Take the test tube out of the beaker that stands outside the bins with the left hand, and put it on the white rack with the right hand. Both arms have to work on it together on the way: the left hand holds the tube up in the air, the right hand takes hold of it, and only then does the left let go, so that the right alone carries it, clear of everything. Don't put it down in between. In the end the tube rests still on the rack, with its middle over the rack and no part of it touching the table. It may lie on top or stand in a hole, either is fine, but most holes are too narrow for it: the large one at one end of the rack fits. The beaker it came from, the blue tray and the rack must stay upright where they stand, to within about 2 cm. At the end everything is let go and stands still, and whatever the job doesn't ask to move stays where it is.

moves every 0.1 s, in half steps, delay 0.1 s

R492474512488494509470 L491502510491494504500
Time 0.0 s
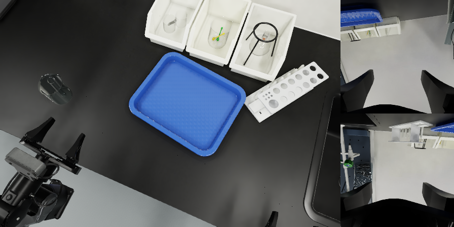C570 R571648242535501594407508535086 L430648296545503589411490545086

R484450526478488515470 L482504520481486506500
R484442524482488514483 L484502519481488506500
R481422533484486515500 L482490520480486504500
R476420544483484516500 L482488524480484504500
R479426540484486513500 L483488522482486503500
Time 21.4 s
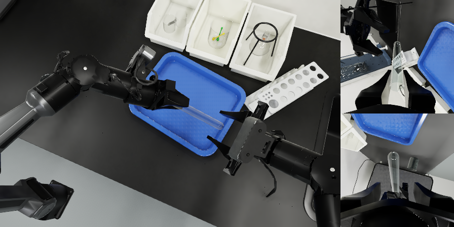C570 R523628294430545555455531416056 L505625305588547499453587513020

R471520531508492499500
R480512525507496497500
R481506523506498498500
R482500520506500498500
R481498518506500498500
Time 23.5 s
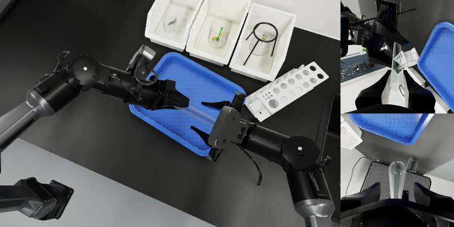C570 R514635302427544553459534415056 L505625305588548499453587513020

hold
hold
R502500499502500499460
R500502500500500500460
R500502500500500500468
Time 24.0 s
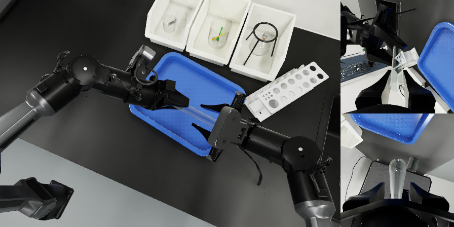C570 R514634301427543553459535416023 L505625305588548499453587513019

R500502500500500500487
R500502500500500500491
R500502500500500500491
R500502500500500500491
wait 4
L500500500502500499533
L500500500502500499533
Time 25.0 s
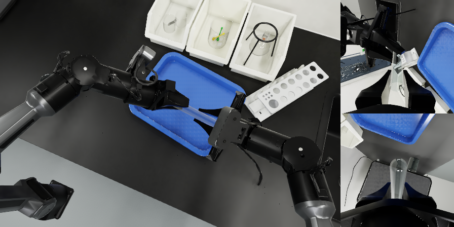C570 R514634302427543553459535416020 L505625305588548499453587513029

L500500500500500500523
hold
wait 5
L490494502
L479490502
R514514507485510500490 L472486500500498500500
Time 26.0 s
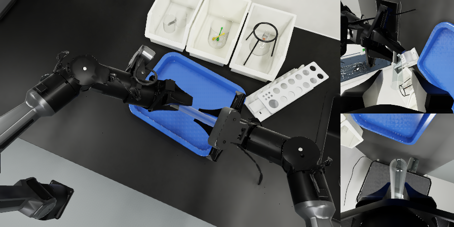C570 R514634302427543553459535416020 L504624306588547501453588513052

R526528518472518500490 L469488497
R540536525463528500490 L469494497499498503500
R549540532462532496490 L467498498
R555538536462536496490 L468500500498496505500
R560536537464536497490 L470502499497494503500
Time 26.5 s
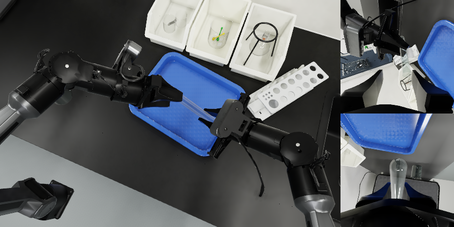C570 R520641304436556552446515417020 L498620306589546503454588513052

R562532538466538496490 L470504499497494503500
R565530539468540495490 L472504500497494503500
R569526539473544496490 L472506500497494503500
R571524538474546495490 L473506502496494506500
R575520541478546494490 L475508501496494506500
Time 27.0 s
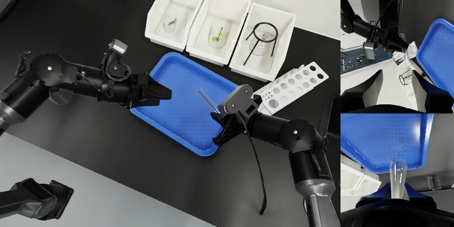C570 R530649309449569551426495433020 L492618306589546507454588511052

R578518544480548493490 L475510501495492504500
R580514546484550493490 L477512501495492504500
R582510545486550493490 L477512503495492504500
R585506546488552492490 L479512506497492503500
R588502547492552490490 L479514506497492503500
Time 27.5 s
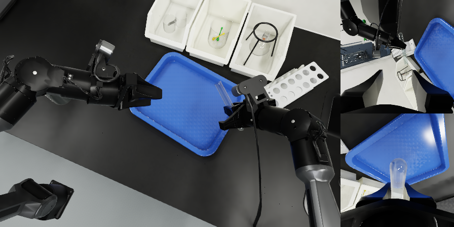C570 R542654315466579550409485461020 L488617305588546512453588508052

R589500546494552491490 L481514506495494504500
R591496544496552491490 L483514507495492504500
R593492545498552490490 L485516506496494506500
R592488543500552489490 L485516506496494506500
R593486540502552488490 L486516508495494504500
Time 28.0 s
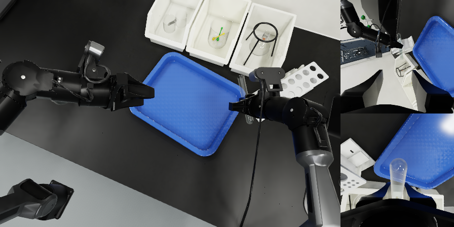C570 R555659322483585550402482497020 L484616305588546515453588507052

R593484540504552488490 L486518508495494504500
R595480540506552487490 L488518507495494504500
R595476540507552486490 L490518506495494504500
R596474537509552486490 L490518508495494504500
R596472535511552485490 L491518510495494504500
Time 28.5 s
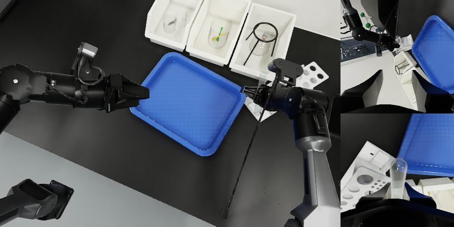C570 R567662327500588547407483533020 L482616305587546518453588505052

R596468535513552484490 L491518510495494504500
R597466533515552483490 L492518512495494504500
R596466531515552483490 L494518511495494504500
R595466529515550483490 L494520511495494504500
R578460523514534481490 L496520512495496504500
